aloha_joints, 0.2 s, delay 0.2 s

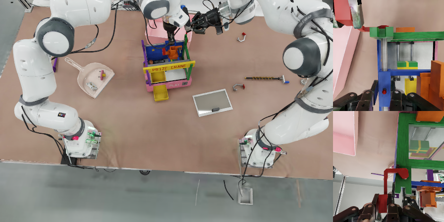R joints 19 20 4 -104 72 117 56, 549 -76 303, -15 87 -46, -97 -21 -10, 14. L joints -10 39 -51 -82 32 109 16, 495 20 259, 3 -3 -100, -98 -21 -2, 20. Camera -207 10 1090, 32 1 -95, 5 -100 1
[-0.171, 0.676, -0.895, -1.428, 0.552, 1.902, 0.279, 0.24, 0.328, 0.358, 0.072, -1.817, 1.263, 2.045, 0.981, 0.17]

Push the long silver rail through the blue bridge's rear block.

[-0.171, 0.676, -0.895, -1.428, 0.552, 1.902, 0.279, 0.00, 0.330, 0.400, 0.057, -1.751, 1.200, 1.998, 1.107, 0.00]
